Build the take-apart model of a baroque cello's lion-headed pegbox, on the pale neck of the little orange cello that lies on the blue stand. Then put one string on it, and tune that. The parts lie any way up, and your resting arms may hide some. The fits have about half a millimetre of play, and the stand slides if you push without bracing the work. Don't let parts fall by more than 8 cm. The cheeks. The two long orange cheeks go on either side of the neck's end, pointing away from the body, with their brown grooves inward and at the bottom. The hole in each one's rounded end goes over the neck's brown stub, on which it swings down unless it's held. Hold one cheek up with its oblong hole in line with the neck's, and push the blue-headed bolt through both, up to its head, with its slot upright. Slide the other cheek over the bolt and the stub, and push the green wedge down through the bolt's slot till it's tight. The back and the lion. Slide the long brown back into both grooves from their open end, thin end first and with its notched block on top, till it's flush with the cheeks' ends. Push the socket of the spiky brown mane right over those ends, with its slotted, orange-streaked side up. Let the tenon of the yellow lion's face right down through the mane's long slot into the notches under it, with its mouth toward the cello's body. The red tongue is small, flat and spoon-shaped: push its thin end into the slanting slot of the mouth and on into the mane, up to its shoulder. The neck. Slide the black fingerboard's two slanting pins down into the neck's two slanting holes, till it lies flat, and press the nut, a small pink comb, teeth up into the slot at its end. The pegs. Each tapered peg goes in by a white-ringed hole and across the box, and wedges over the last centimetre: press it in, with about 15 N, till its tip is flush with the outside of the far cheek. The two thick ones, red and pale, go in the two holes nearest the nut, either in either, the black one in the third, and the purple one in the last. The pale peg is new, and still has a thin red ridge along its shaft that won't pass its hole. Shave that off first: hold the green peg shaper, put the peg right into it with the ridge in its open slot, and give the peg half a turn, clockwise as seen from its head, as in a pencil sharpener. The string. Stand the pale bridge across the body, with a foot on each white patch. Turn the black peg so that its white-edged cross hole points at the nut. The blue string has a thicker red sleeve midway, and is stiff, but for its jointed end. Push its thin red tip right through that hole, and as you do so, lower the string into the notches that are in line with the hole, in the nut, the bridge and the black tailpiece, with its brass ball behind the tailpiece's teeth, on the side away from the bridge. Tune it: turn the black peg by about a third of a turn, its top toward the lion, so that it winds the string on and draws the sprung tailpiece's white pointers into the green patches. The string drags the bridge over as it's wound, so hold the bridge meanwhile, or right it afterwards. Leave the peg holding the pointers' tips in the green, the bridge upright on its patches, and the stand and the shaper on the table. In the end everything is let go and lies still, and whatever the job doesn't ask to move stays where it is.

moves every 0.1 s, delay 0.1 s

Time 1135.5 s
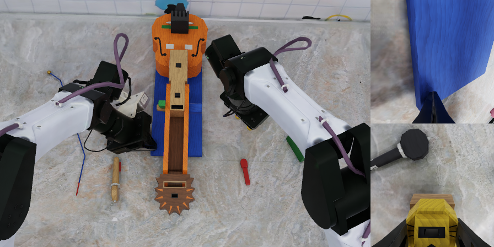C562 R542699363528593524566499425042 L487707344561579498579439498000

R497483497 L448576450478497531500
R498484499 L448576450478497531500
R499486499 L448578450477497531500
R498487500 L448578449477497531500
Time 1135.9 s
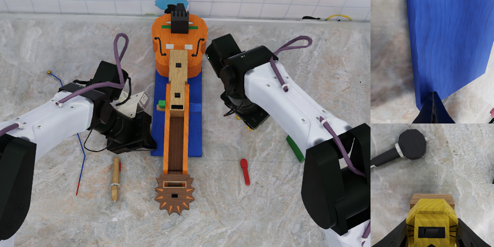C562 R542698362529593523566498425042 L487707344561579498579439498000

R498489501 L448578450477497531500
R499492501 L448576450477497531500
R499496501 L448577450477497531500
L449576450478497531500
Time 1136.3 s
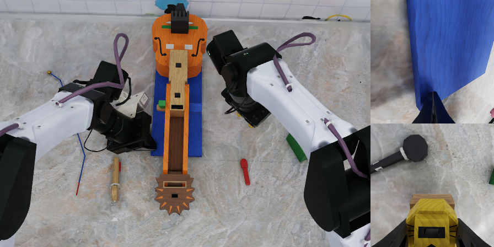C562 R542695362528593525566500425042 L487707344561579498579439498000

R499502500 L449576450478498531500
R499502500 L448576450478497531500
R500502500 L448577450477497531500
R500502500 L448577450477497531500
R500502500 L448577450477497531500
R500502500 L448576450478497531500
R500502500 L448575450478497531500
R500502500 L448576450478497531500
L448578450477497531500
L448578450477497531500
L448577450477497531500
L448576450478497531500
R493493488497496500490 L448576450478497531500
R486484475495492500490 L448577450477497531500
R475471459493485501490 L448578450477497531500
R467459446492480501490 L448577450477497531500
